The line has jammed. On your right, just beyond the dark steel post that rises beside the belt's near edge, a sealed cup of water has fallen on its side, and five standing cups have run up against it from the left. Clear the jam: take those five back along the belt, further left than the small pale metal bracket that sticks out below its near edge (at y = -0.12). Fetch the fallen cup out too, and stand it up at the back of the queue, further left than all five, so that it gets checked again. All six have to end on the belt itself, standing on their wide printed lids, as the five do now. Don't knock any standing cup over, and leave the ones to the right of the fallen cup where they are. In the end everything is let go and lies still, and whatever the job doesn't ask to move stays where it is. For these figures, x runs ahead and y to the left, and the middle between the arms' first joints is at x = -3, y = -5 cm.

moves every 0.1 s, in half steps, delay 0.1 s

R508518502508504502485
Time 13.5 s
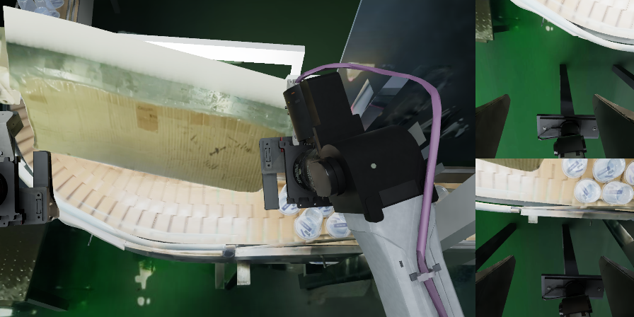C559 R523627309496588547600501508087 L414628301494589546600502508087

R514536505514508501485
R524554505524512501491
R536556508534516502500
R547560510538520500500
R549564510536522498500
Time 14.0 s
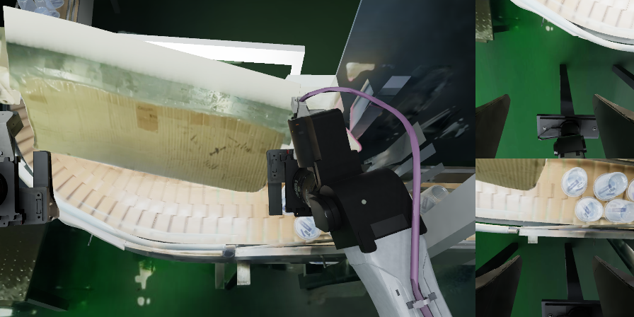C559 R524638313495580560600503505072 L414628301494589546600502508087

R547568512534524496500
R547572514534524496500
R547572516536524496500
R547572514536524494500
R549572512536524494500
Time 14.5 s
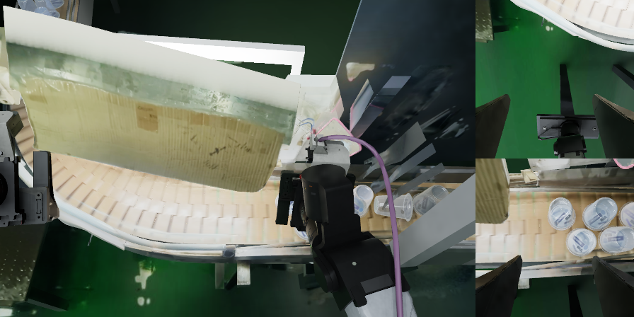C559 R530653319502559581600505494072 L414628301494589546600502508087

R550572510534526492500
R550576506534526490500
R550578504534526488500
R540558496520520489500
R538560494511518487500
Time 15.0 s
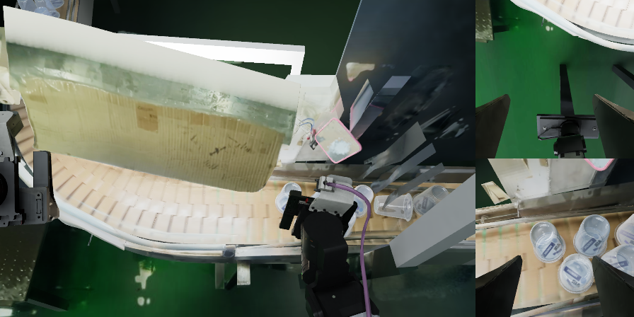C559 R536667323514533593598508483072 L414628301494589546600502508087

R534552502515516487500
R534562498513516485500
R528552491501512486500
R526544493497510488500
R522524503504508492500
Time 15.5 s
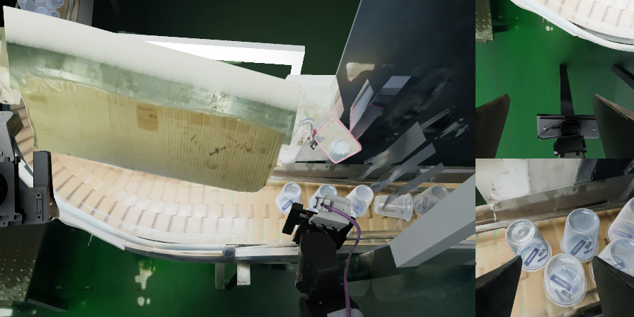C559 R540676325522521595597507476072 L414628301494589546600502508087

R520528505502508492500
R522532501500508492500
R514508503502504494500
R506492506504502496500
R504484504
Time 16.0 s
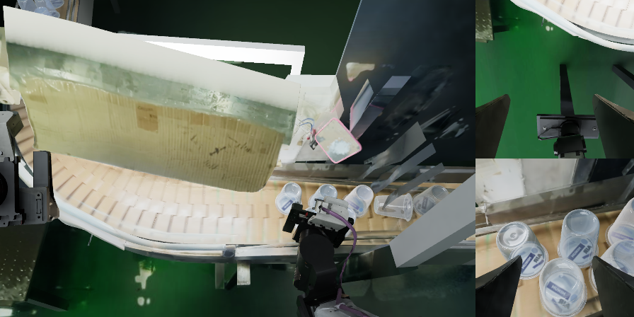C559 R542680327524518595597506475072 L414628301494589546600502508087

R504484504
R504484504
R504484504
R504484504
R504484504
R504486504
R502486504
R502490504
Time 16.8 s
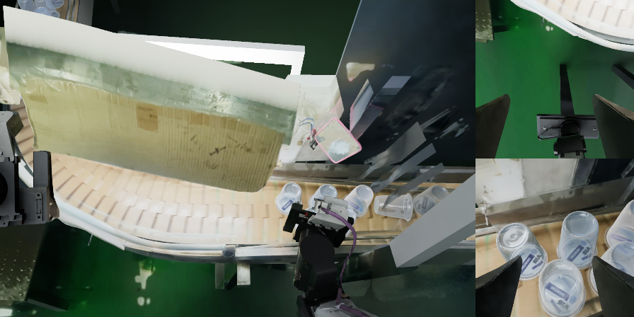C559 R542679327524517596597505475072 L414628301494589546600502508087

R502492504
R502494504
R502494504
R500496502
hold
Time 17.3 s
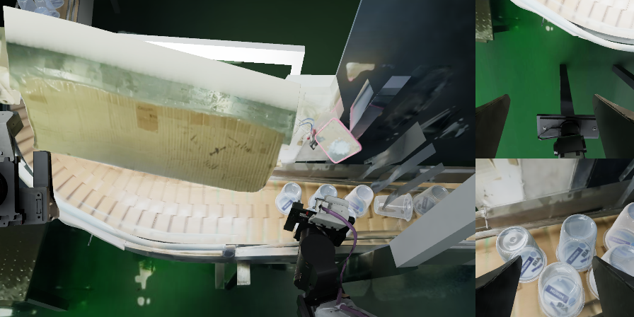C559 R542678327525516596596505474072 L414628301494589546600502508087

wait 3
R498522500494500498500
R498544500488500497500
R500566498480500495500
R500578494476500495500
R500560494482500497500
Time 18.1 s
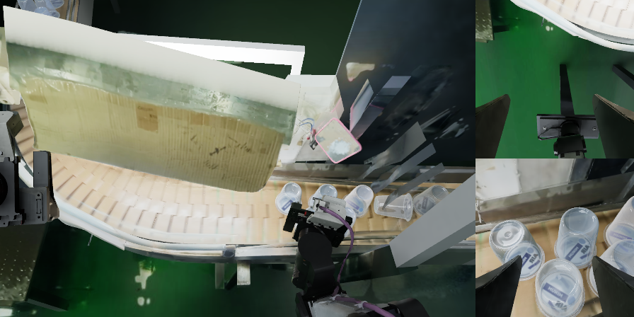C559 R542683328526520595596503473072 L414628301494589546600502508087

R500546494486500497500
R500530494490500498465
R500522494492500498465
R500518494494500500481
R498518494494498500489
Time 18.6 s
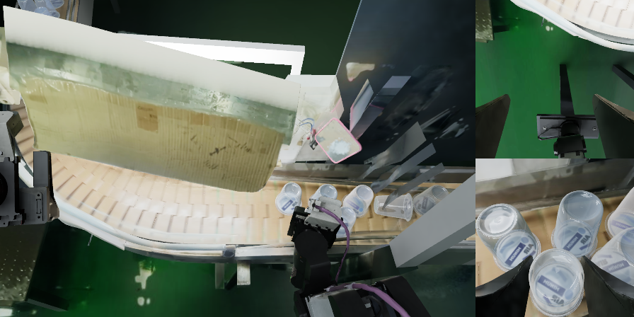C559 R542688327526524593596500473049 L414628301495589546600502508087

R498518494494498500489
R498518494494498500489
R496494496500498502490
R494470498506498504490
R481450489510498504490
R471432483516496505490
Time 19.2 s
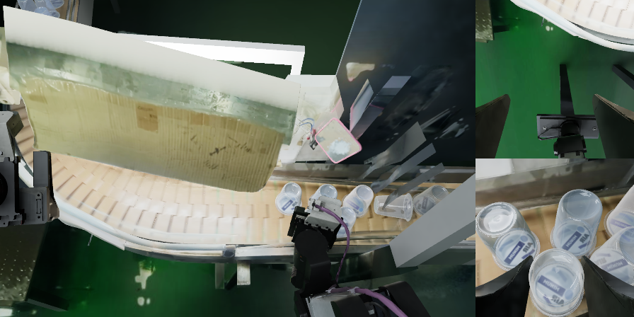C559 R542688327526525593596499473049 L414628301495589546600502508087

R453426478518498507490
R445434471516500507490
R444442469512504505490
R441448481518506505490
R434452493522508507490
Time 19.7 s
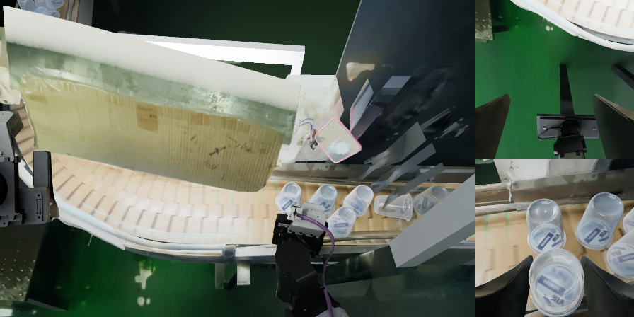C559 R530679321519522596598499481049 L414628301495589546600502508087

R430464499520508505490
R432482501518508503490
R432488505518508501490
R436494505516506497490
R434496507512506495490
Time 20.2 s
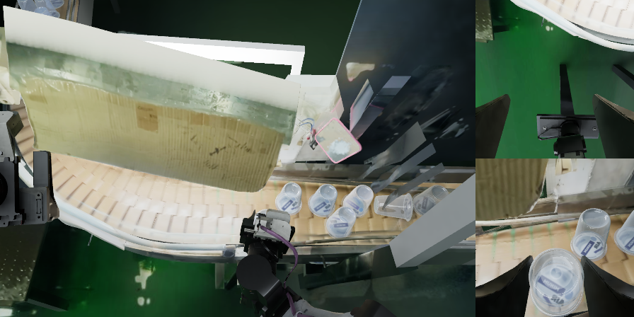C559 R512675321516509598599505484049 L414628301495589546600502508087

R432494509508506494490
R432494509508506494490
R430490509508506496490
R428492509504506494490
R432492509502506496490
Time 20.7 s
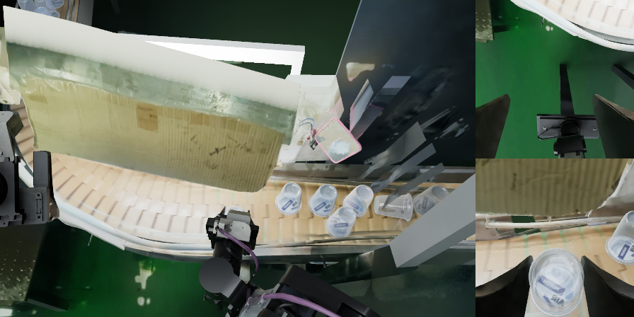C559 R496676324516503599599503484049 L414628301495589546600502508087

R430490507
R426494503500504496490
R428496501
R426498497502500498490
R424500494
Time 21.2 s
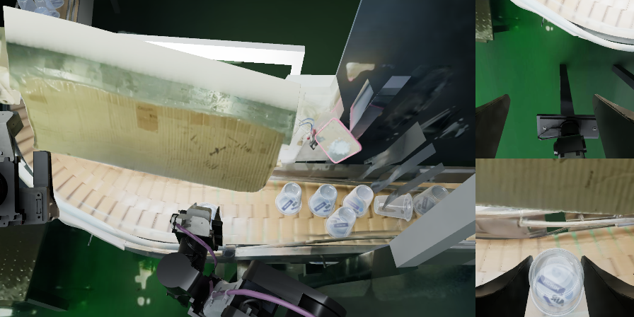C559 R479675326517503599599501483049 L414628301495589546600502508087

R428502491
R424504496498500498490
R424504503
R426504507498502504490
R427504521494504506490
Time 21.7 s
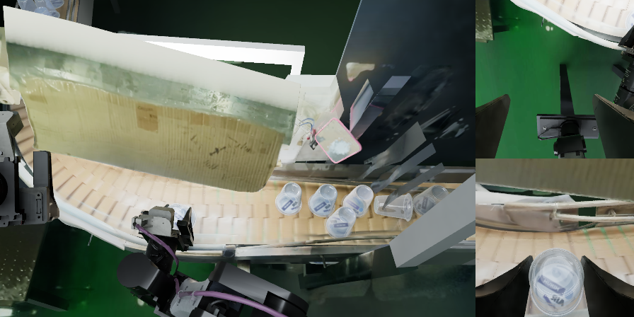C559 R463678326515503599599496485049 L414628301495589546600502508087

R429506533490508508490
R434498541491510518490
R438498551493512526490
R445502563491516530490
R453506568491516530490
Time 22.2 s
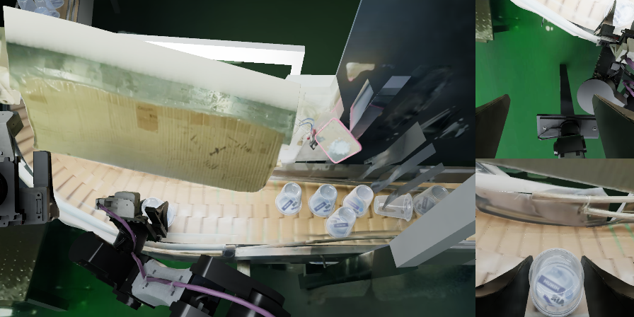C559 R449681332519514597597486483049 L414628301495589546600502508087

R466502550499512532490
R472504541501510530490
R477508533499510518490
R479510533497510514490
R487508531499510514490
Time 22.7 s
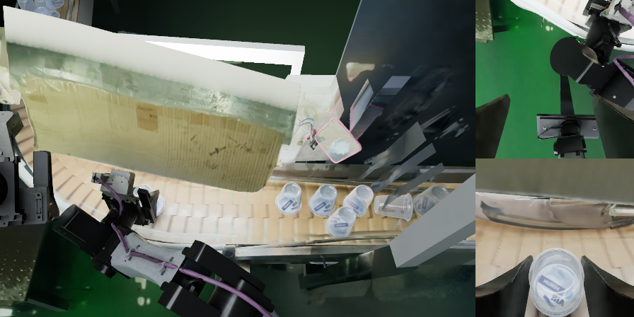C559 R443685341524523594597492477049 L414628301495589546600502508087

R491506524503508514490
R493504518505506512490
R497506514504506508490
R499508514502506506490
R501504512502506506490
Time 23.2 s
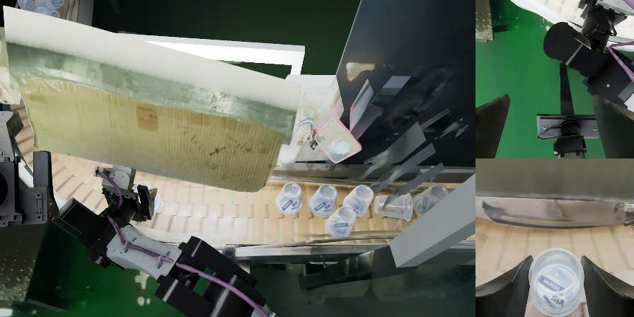C559 R441688344525526593597496475049 L414628301495589546600502508087

R504504504502504504490
R504504498
R506504496
R506504498
R506504498
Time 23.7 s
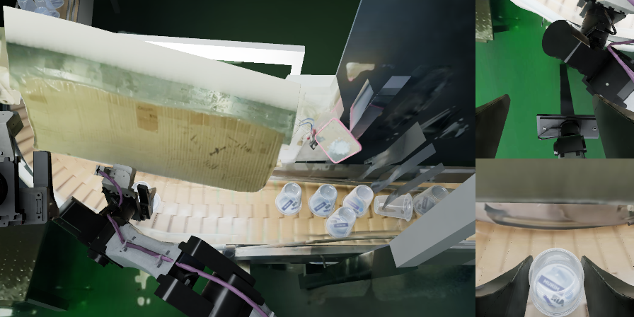C559 R441688344525527593597498475049 L414628301495589546600502508087

R506504498
R506504498
R506504498
R506504498
R508504498
R508504500
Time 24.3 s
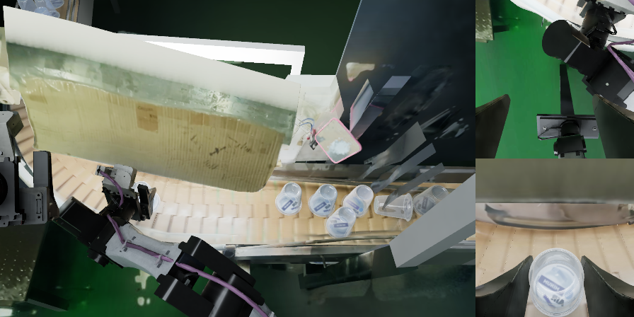C559 R440688344525527593597499474049 L414628301495589546600502508087

R508504498
R506504498
R504504498
hold
hold
